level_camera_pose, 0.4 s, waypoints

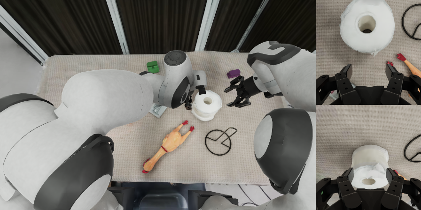R 308 753 360, -51 86 -1, 3 1 -100, 63. L 123 756 352, 25 97 1, 4 0 -100, 63. Camera 888, -3 92 40, 100 3 0
R577688340449586499503501400063 L531689338525597501504500400063

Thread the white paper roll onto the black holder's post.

R571703341450587498504500400063 L540705339525597500504499400063
